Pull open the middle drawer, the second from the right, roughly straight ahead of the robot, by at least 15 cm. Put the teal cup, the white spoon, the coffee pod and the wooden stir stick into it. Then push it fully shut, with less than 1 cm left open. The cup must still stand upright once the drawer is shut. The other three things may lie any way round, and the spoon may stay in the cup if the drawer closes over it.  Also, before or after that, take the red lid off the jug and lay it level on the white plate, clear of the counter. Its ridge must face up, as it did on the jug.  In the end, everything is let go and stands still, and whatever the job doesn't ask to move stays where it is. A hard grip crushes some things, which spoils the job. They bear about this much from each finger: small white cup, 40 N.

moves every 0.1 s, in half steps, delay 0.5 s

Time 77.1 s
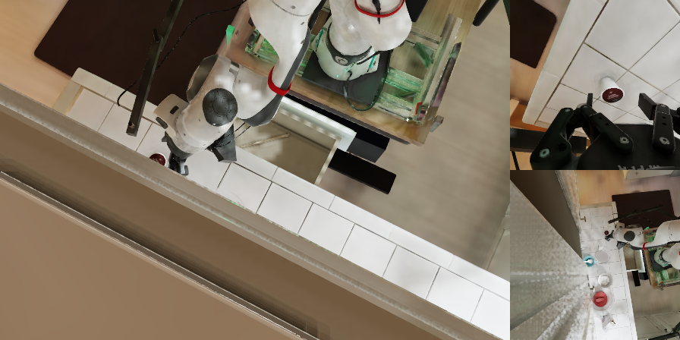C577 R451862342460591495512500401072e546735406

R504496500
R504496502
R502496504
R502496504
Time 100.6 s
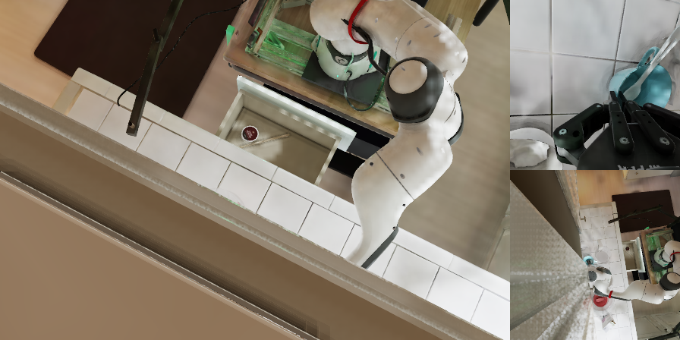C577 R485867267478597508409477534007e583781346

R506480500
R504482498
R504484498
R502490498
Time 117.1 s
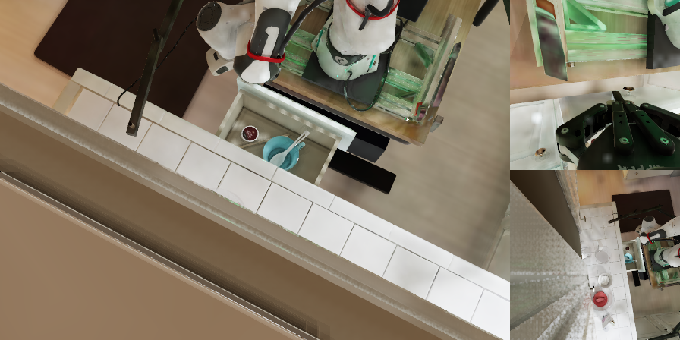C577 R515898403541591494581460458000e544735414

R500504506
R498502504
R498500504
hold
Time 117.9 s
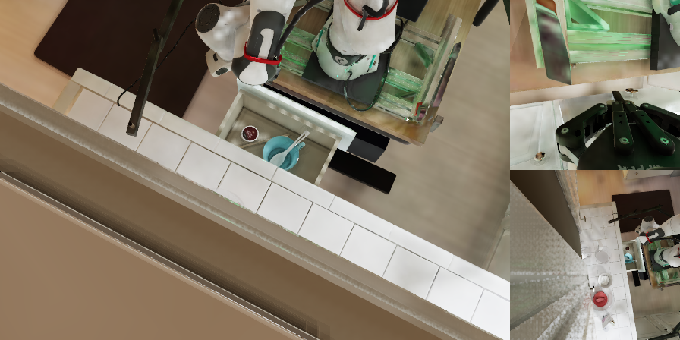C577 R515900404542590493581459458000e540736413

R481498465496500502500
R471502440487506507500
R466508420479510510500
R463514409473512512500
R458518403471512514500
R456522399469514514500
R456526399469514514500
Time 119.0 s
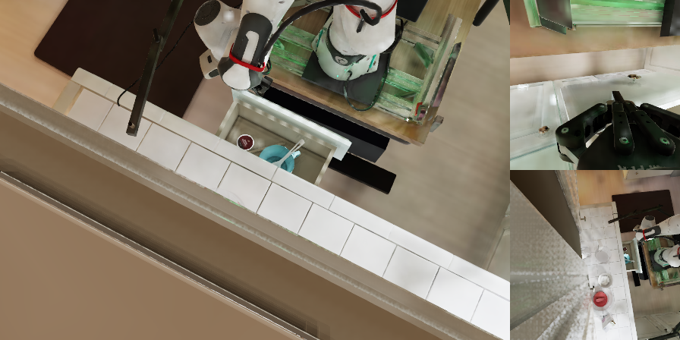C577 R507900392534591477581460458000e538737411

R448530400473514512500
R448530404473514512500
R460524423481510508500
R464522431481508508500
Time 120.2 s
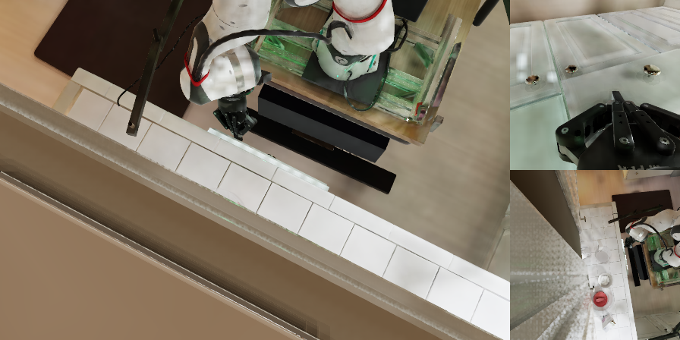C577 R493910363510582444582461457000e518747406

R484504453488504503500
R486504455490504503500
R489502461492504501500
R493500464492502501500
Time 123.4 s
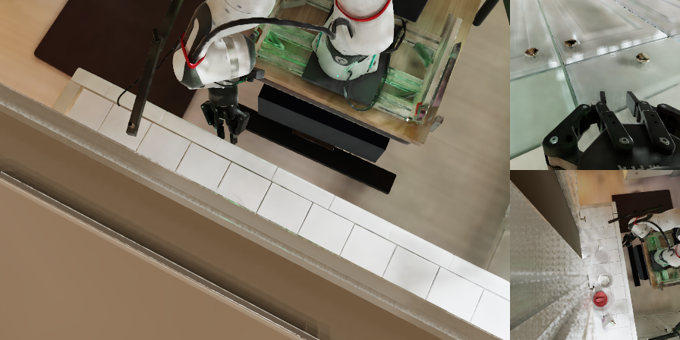C577 R486898362505575434582459460042e527742409

R522494530506502496506
R516494527504502496500
R509492517
R505494508
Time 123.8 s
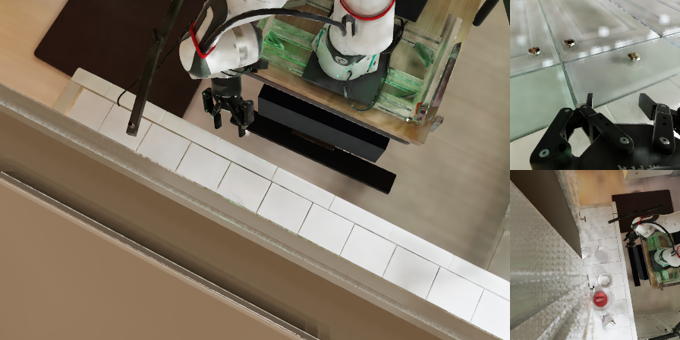C577 R488892365504575434582460460082e535738411

hold
hold
R500502496
R500502496
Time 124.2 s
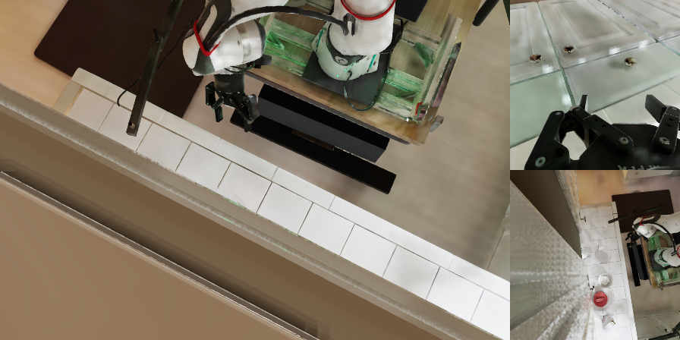C577 R490892368506576436581459458088e537737411

R498504498
R498504498
R498504498
R498504498
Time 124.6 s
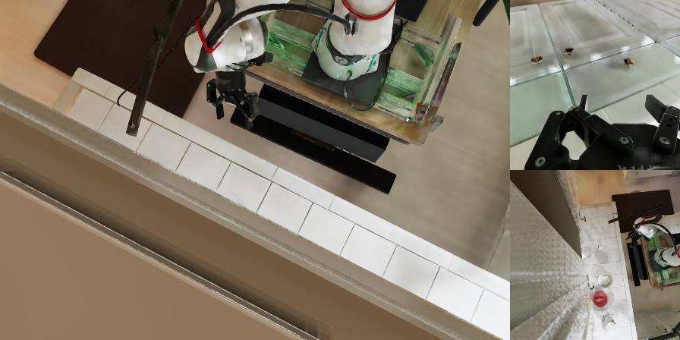C577 R491891369505576436581459458088e539736412

R498504498
R498504500
R496504500
R498504500
R498502498
R496502498
R496502498
R496500498
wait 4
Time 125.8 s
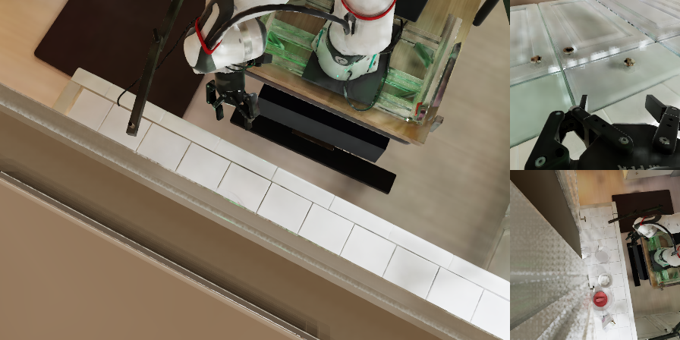C577 R491891368506576436581459458088e538737411

done
